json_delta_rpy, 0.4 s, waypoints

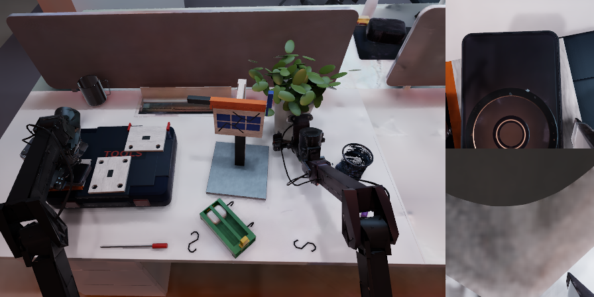R 676 -188 45, 92 13 -38, 14 -99 1, 88. L 445 511 115, 4 49 -87, 100 -9 -1, 87. Camera 4 -4 815, 61 6 -79, 5 -100 -3

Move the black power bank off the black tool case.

{"right": {"position": {"x": -49.8, "y": -5.5, "z": 29.7}, "rotation": {"roll": 0.5, "pitch": -0.2, "yaw": 1.0}, "grip": 0.36}, "left": {"position": {"x": 0.3, "y": 0.1, "z": 0.3}, "rotation": {"roll": 0.1, "pitch": -0.2, "yaw": 0.0}, "grip": 0.33}}
